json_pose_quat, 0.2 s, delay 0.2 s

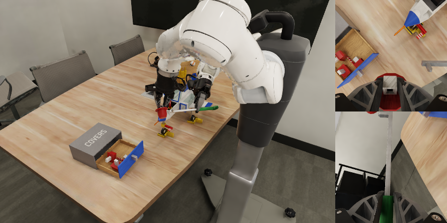R 227 49 203, -21 90 -39, 46 -26 -85, 14. L 329 203 271, 19 -3 -98, -64 -76 -10, 16. Camera -65 823 744, 42 -71 -56, -86 -51 0
{"right": {"position": [0.227, 0.049, 0.203], "rotation": [0.550, -0.793, -0.256, -0.047], "gripper": 0.014}, "left": {"position": [0.329, 0.203, 0.271], "rotation": [0.018, -0.933, 0.346, -0.096], "gripper": 0.016}}

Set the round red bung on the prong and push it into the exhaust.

{"right": {"gripper": 0.000}, "left": {"position": [0.297, 0.178, 0.282], "rotation": [0.038, -0.933, 0.352, -0.057], "gripper": 0.000}}
